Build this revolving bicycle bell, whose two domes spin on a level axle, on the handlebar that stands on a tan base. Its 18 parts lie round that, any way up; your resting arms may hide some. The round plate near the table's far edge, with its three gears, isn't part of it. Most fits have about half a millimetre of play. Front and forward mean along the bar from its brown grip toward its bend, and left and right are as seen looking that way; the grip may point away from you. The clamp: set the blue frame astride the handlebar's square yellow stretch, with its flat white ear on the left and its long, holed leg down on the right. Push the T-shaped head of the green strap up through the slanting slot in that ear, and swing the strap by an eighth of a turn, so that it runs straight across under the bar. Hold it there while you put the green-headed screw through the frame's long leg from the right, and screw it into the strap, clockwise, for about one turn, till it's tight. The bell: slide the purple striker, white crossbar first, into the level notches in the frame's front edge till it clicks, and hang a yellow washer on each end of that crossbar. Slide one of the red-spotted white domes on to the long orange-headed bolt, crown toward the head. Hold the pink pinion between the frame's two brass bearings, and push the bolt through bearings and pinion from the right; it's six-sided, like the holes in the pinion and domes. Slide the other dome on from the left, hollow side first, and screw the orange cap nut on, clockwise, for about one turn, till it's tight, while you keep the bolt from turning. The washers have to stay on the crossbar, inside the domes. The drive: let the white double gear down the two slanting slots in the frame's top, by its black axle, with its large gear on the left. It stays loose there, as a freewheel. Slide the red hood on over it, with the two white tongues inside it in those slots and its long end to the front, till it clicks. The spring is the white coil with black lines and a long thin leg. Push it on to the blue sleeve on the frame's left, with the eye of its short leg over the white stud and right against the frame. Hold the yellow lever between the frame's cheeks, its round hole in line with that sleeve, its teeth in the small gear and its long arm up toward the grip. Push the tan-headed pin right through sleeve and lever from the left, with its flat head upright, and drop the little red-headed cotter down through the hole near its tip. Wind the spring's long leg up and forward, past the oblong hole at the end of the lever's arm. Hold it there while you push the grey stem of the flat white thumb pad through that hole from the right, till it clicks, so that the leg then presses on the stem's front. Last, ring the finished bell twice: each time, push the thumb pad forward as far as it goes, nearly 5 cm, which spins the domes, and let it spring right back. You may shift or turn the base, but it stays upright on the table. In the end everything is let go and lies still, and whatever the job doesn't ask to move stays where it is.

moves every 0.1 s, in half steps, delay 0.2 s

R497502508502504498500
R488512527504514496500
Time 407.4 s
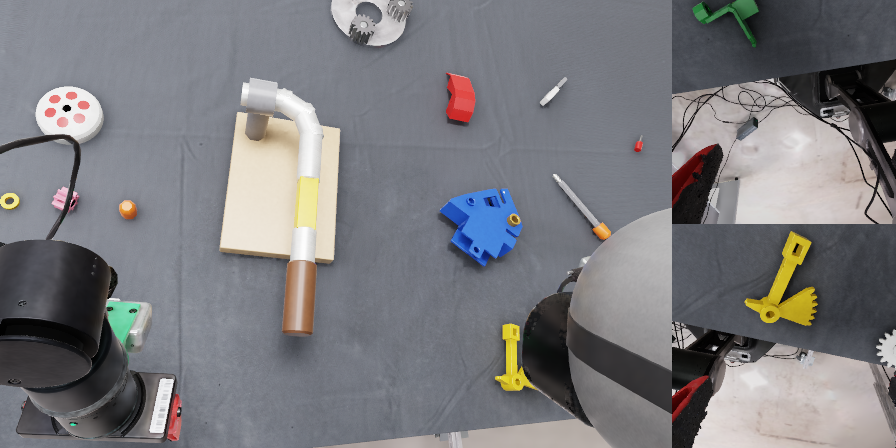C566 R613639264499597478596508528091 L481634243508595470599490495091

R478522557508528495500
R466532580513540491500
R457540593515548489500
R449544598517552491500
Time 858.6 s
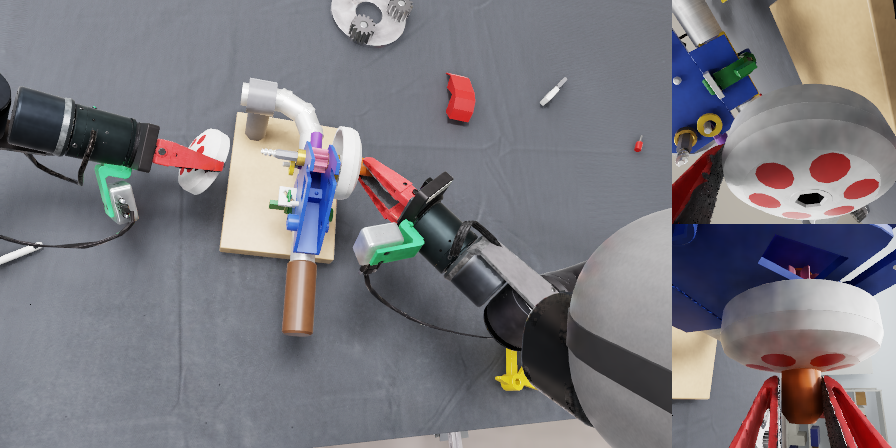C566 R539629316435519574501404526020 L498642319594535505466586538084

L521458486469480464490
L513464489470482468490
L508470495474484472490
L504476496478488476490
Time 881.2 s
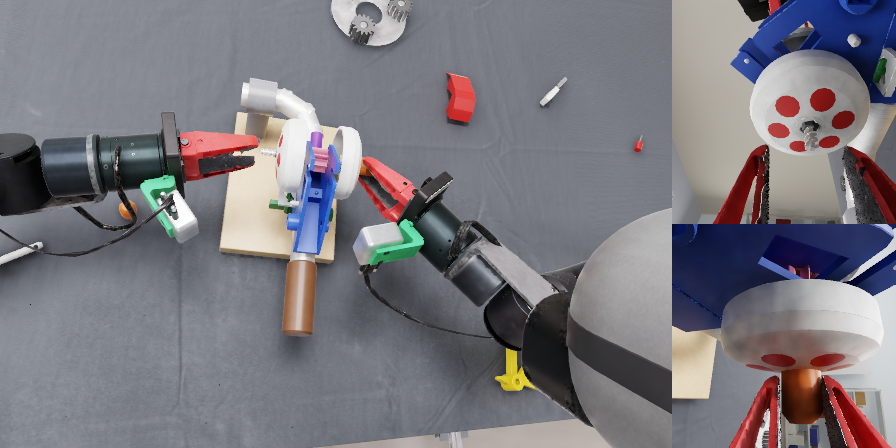C566 R539629316435519574501403526020 L508627316598499520502600498038

L484502501
L484504501
L486504501
L486502503
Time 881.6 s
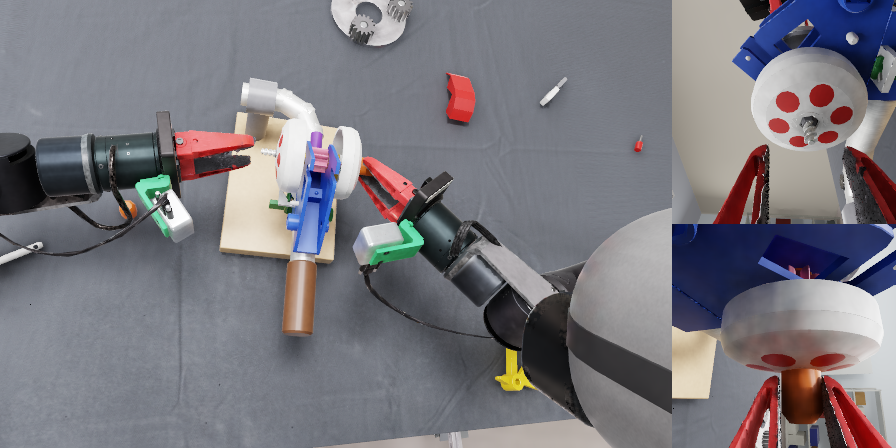C566 R539629316435519574501403526020 L507627316598499520502600498038

L484502501
L484502501
L484504501
L486504503
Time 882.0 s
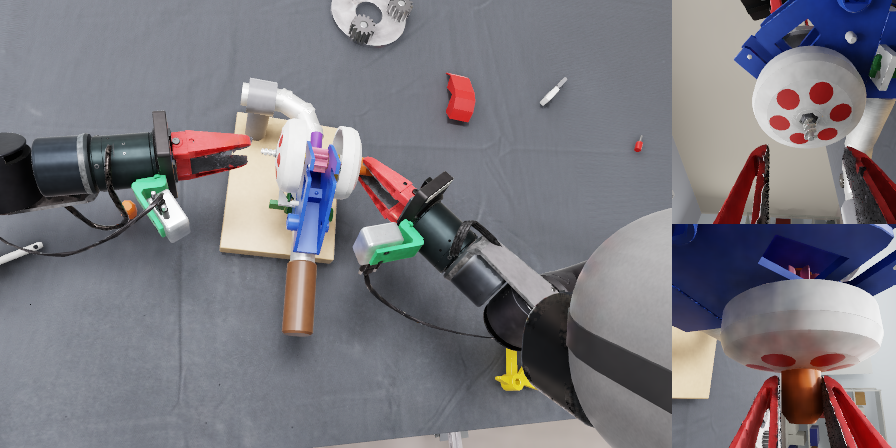C566 R539629316435519574501403526020 L506627316598499520502600498038

L488504503
L490502501
L492502501
L492502501
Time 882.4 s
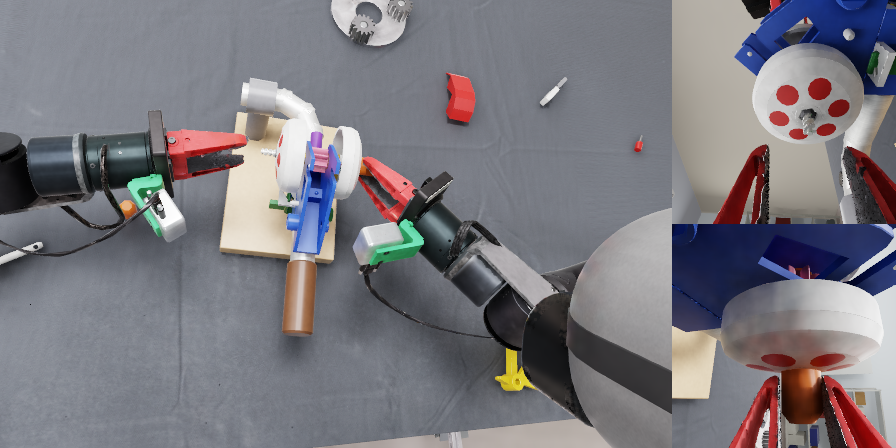C566 R539629316435519574501403526020 L505627316598499520502600498038

L494502502
L496502500
hold
hold
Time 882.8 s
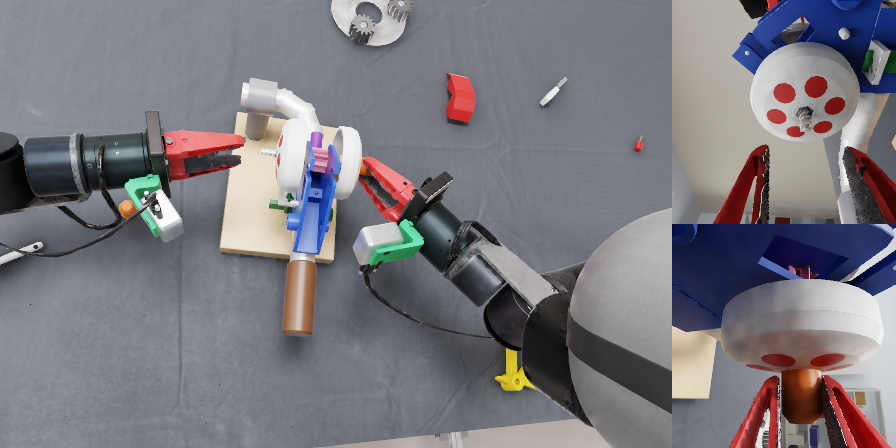C566 R539629316435519574501403526020 L505627316598500520501600498038

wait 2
L500500498502500502500
L505500492504504504500
L509500485508510505500
L516498475514516507500
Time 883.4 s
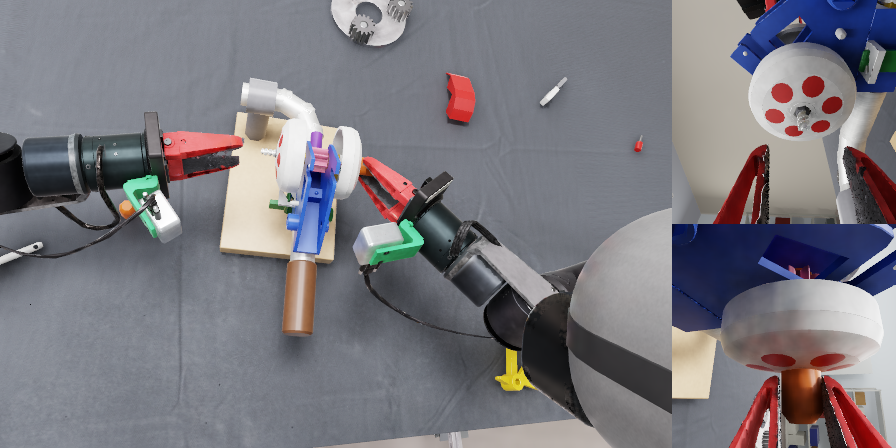C566 R539629316435519574501403526020 L504628316598501519499600499038

L520498467517520509500
L521500459519524511500
L521506455521528514500
L522512451525532516500
